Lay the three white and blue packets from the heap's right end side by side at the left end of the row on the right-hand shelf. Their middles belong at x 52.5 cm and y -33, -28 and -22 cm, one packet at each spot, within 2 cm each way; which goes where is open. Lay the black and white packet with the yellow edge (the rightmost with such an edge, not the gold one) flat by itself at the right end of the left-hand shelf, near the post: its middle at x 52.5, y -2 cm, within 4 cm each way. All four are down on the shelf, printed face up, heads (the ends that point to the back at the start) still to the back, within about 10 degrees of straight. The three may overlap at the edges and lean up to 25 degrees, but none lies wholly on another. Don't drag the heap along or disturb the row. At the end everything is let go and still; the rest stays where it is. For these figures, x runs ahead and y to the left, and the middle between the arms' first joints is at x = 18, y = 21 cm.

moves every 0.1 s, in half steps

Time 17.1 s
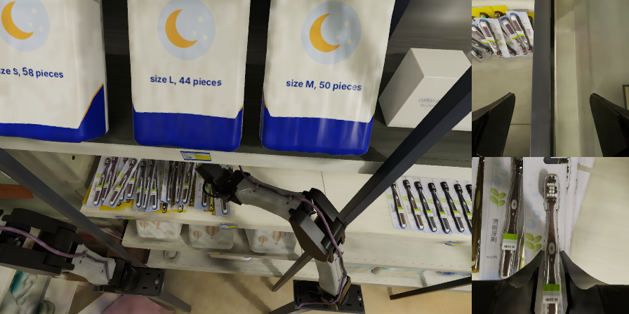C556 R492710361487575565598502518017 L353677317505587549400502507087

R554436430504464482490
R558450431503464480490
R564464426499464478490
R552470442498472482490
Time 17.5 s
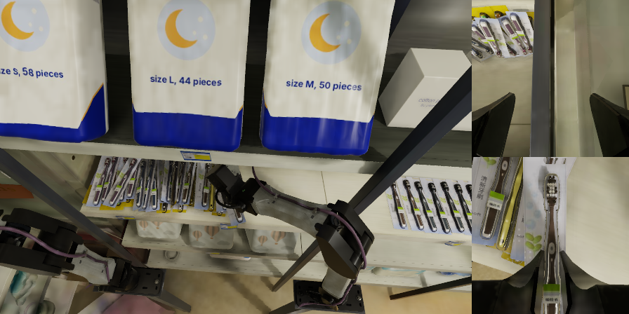C556 R501705351484576563595494532017 L353677317505587549400502507087

R554468443500470484490
R558468441500468484490
R570468431498466482490
R554466445500470486490
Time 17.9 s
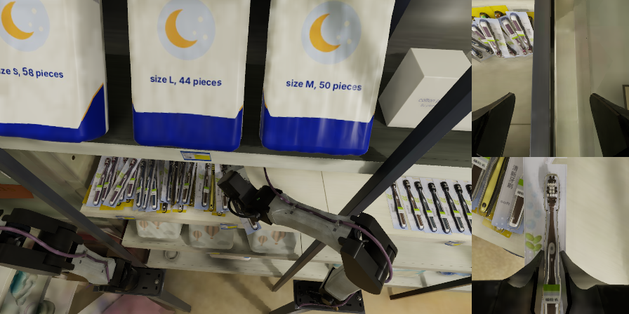C556 R508704344482578560590488542017 L353677317505587549400502507087

R555466447500470486490
R564472444498468482490
R577476434497464479490
R564476446498470484490
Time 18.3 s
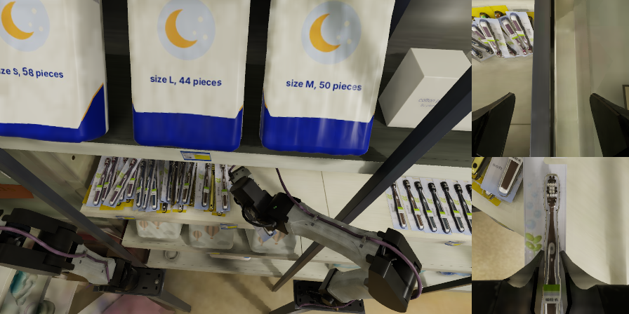C556 R517700337479580557583483553017 L353677317505587549400502507087

R567476448498470484490
R571478449496468481490
R585478441497466479490
R573480453496472483490
